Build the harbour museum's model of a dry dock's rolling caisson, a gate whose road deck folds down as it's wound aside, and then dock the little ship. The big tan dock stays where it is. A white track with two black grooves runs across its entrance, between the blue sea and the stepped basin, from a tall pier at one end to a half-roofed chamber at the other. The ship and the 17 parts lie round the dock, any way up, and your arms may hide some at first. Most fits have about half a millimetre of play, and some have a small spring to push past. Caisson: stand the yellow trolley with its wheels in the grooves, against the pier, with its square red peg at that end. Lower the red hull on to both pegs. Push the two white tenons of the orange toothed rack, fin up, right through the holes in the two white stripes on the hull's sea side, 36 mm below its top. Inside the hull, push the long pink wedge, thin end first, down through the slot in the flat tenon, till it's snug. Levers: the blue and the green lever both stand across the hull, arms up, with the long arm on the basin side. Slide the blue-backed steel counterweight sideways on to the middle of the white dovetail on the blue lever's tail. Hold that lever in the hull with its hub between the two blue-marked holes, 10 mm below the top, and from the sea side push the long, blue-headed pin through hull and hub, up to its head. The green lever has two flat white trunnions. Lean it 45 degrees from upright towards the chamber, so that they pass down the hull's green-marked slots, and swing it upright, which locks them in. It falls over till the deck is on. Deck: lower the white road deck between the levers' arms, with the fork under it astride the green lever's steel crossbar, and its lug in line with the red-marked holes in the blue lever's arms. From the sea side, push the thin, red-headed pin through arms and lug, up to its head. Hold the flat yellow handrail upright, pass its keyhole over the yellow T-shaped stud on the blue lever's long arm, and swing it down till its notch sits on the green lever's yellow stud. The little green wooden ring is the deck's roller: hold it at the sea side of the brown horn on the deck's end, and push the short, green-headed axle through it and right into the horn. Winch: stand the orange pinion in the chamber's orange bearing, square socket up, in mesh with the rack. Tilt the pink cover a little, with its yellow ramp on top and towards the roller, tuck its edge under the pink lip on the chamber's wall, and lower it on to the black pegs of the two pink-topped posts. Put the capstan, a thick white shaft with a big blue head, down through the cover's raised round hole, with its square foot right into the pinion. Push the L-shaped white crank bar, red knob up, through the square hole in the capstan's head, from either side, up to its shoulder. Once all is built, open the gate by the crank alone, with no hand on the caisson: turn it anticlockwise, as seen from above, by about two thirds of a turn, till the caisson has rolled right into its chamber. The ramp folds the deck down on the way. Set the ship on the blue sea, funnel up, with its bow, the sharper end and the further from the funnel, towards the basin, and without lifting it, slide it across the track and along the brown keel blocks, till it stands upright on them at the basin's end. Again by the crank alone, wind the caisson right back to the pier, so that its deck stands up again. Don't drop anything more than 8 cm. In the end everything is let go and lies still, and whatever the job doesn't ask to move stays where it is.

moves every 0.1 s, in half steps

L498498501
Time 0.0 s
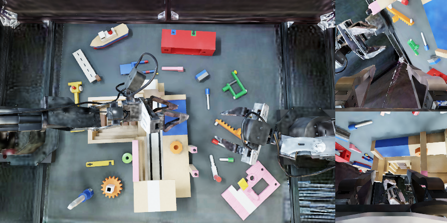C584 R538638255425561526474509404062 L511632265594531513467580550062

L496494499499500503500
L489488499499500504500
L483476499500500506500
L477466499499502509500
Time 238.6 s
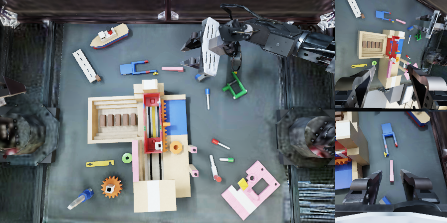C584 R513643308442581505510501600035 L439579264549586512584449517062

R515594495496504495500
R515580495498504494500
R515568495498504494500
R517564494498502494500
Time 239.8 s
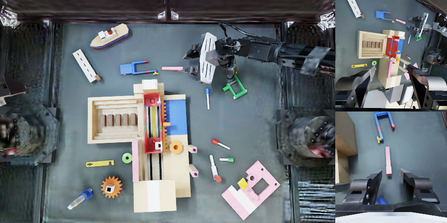C584 R516663309444582509515500599035 L439579264549586512584449517062

R501532489
R501528489
R501520489
R503516489
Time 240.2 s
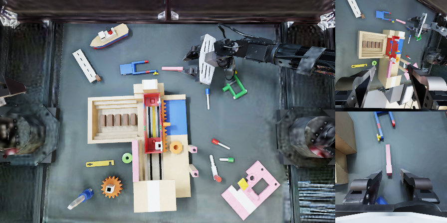C584 R516665309445583508515500599035 L439579264549586512584449517062

R501514489
R503514489
R503514491
R503514491
R503514491
R503514491
R503514491
R501512491
R502508493
R503506495
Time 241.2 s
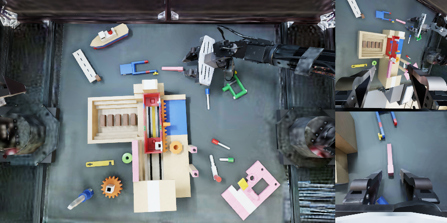C584 R516666308445583507514500599035 L439579264549586512584449517062

R503506497
R503506497
R504504499
R504504499
R503506497
R503504497
R503504497
R503504497
R504504499
R503506497
R503504497
R503504497
R503502497
R495512497
R489522499
R484526501
R478518503
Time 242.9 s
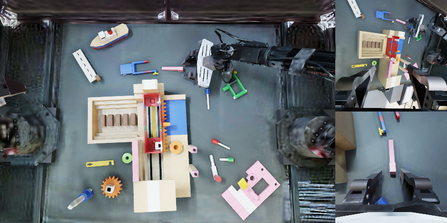C584 R515671307447584506514502599035 L439579264549586512584449517062

R481508506
R483504506
R484502510
R485502507
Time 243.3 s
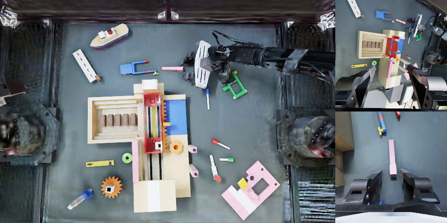C584 R514673307447584506514502599035 L439579264549586512584449517062

R485502507
R487500506
R485500507
R488500508
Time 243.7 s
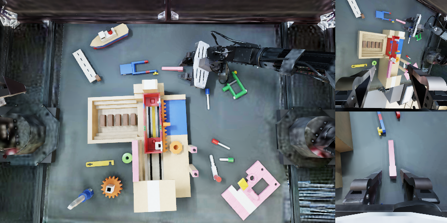C584 R513674307446584506514501599035 L439579264549586512584449517062

R489502506
R491504503
R491506505
R492508503
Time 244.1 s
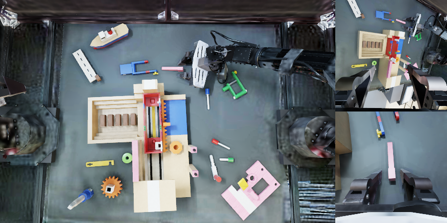C584 R512674308445584507514501599035 L439579264549586512584449517062

R494508502
R496508501
R496508501
R497508499
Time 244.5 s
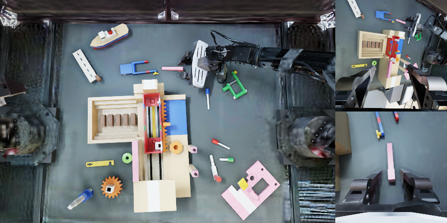C584 R512674308445583507514501599035 L439579264549586512584449517062

R496508501
R498510501
R498508501
R499510498
R499510498
R498508501
R497508499
R497508499
R499508498
R499508498
R499508498
R500510500
R499508498
R497508499
R499510498
R499508498
R499506498
R499506498
R499504498
R499502498
R499500498
R498498501
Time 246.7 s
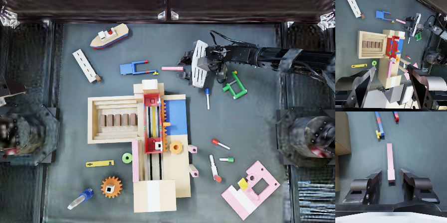C584 R512674308445583507514500599035 L439579264549586512584449517062

R499496498
R499496498
R497496499
R497496499
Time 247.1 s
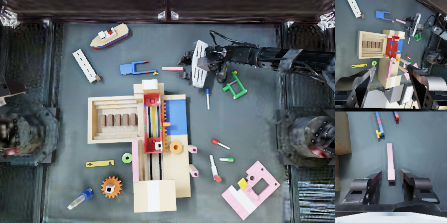C584 R512674308446584507514500599035 L439579264549586512584449517062

R497496499
R497496499
R497496499
R497496499
R497496499
R497496499
R497496499
R497496499
hold
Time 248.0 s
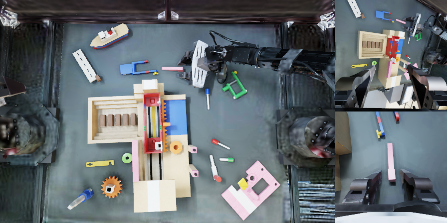C584 R512674308446584507514501599035 L439579264549586512584449517062

hold
R496496501
hold
hold
R498496501
R499496503
R498496501
R499496503
R497496503
R498496501
R498496501
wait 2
R498498501500500500464
R499498503500500500464
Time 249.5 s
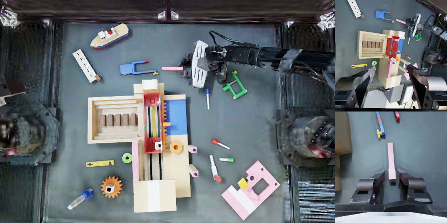C584 R512674308446584507514501599021 L439579264549586512584449517062

R498498501500500500479
R497498503501500502489
R498498501501500502489
R499498503502500499489
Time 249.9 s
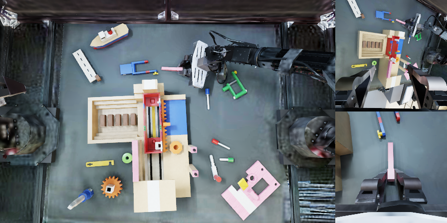C584 R512674308446584506514502599011 L439579264549586512584449517062

R499498504
hold
R497498503
hold
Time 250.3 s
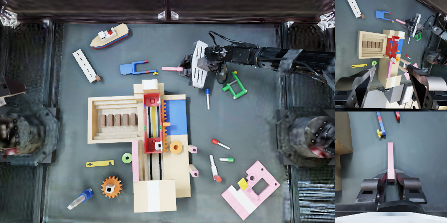C584 R512674308446584506514501599011 L439579264549586512584449517062

hold
R499498503
R497496503
R499498503
hold
R499498504
hold
hold
R499498503
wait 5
R501482502
R501466502
R499450503
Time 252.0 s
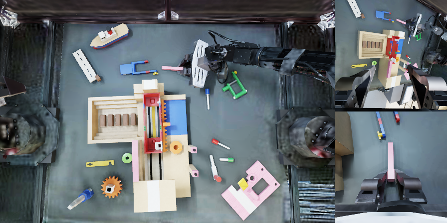C584 R512671308447584507514501599011 L439579264549586512584449517062

R496444501
R494434502501498504490
R490426501499496504490
R490404501
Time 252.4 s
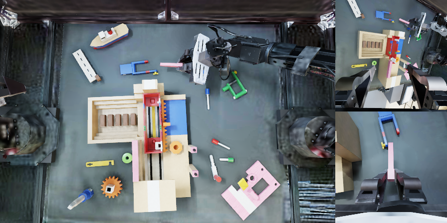C584 R511661307445584505513502599011 L439579264549586512584449517062

R492386501
R499372498504494501490
R505368496509490497490
R503392489518480496490
